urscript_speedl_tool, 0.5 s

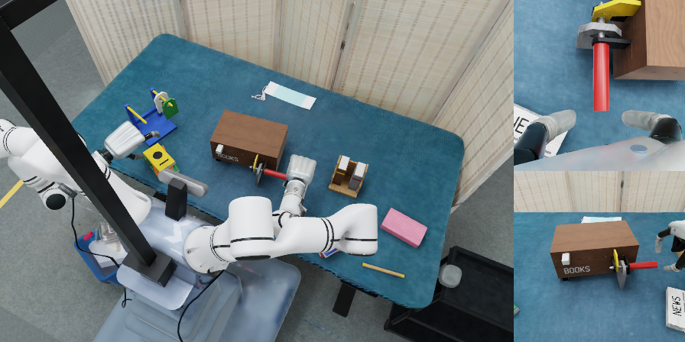R 111 1049 631, -30 91 30, 29 -22 93, 46, tips -3 89 130, -14 127 152, -15 87 76, -34 79 72, -51 80 66. L -339 980 700, 50 80 33, 64 -60 48, 78, tips 5 75 140, 18 144 151, 21 87 84, 37 78 73, 54 80 67. Camera 1155, 1 85 53, 100 -1 0

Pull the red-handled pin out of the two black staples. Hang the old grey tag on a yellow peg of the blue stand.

speedl(in_tool([0.005, 0.001, 0.008, 0.01, 0.00, 0.00]), a=5) # right
rq_move(148) # right
set_thumb([0.000, 0.000, 0.000]) # right
set_index([0.000, 0.000, 0.000]) # right
set_middle([0.000, 0.000, 0.000]) # right
set_ring([0.000, 0.000, 0.000]) # right
set_little([0.000, 0.000, 0.000]) # right
speedl(in_tool([-0.077, 0.016, 0.043, 0.07, 0.14, 0.40]), a=5) # left
rq_move(96) # left
set_thumb([-0.001, 0.007, -0.004]) # left
set_index([0.001, -0.008, 0.000]) # left
set_middle([0.000, 0.000, 0.000]) # left
set_ring([0.000, 0.000, 0.000]) # left
set_little([0.000, 0.000, 0.000]) # left
